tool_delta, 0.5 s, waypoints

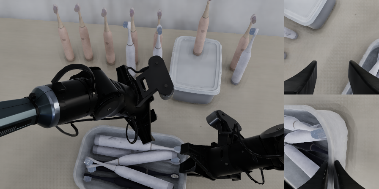R 98 660 238, -63 77 11, 76 64 -13, 6. L 12 587 350, 36 85 39, 33 28 -90, 42. Camera 727, 0 84 55, 100 0 0

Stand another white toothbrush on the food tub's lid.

R500500500500500500495 L424539477480450553501
